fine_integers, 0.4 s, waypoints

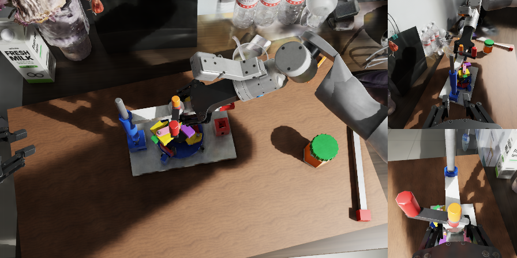R 476 -16 250, 5 87 -49, 100 -5 1, 32. L 422 242 390, 32 -87 -38, -94 -34 0, 24. Camera 169 19 1042, 31 -7 -95, -23 -97 0
47559,-1615,24990,-16260,-15466,-9525,3207,42224,24246,39046,17890,-12515,12004,2442

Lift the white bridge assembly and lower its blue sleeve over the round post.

47594,-1726,25034,-16258,-15463,-9523,4946,42230,23979,38996,17561,-13437,11898,2480
